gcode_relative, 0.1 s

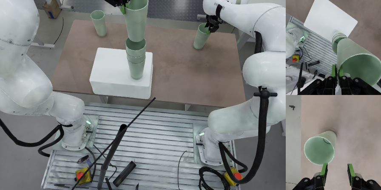R 559 -311 208, 8 2 -100, -98 -18 -8, 43. L 232 105 565, 5 -7 -100, 60 -80 9, 4. Camera -270 2 974, 43 3 -90, 10 -100 2

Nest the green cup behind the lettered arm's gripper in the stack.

T1 G91 G1 X1.1 Y-1.4 Z-2.0 A0.0 B0.0 C0.0 S42.3
T2 G91 G1 X-2.1 Y0.3 Z0.3 A0.1 B-0.1 C-0.5 S0.3
